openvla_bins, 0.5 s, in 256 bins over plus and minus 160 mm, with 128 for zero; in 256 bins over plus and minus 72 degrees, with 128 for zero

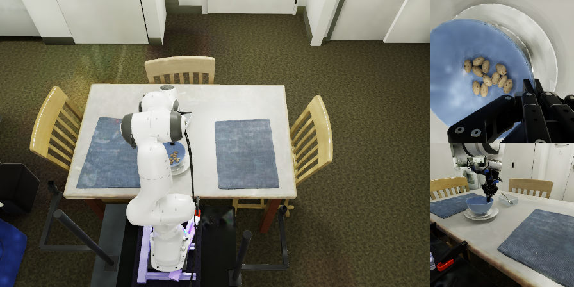R -228 -3 1768, -1 76 65, -2 -65 76, 5. Camera 1563, 1 -54 -84

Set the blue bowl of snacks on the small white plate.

128 129 128 128 128 128 10
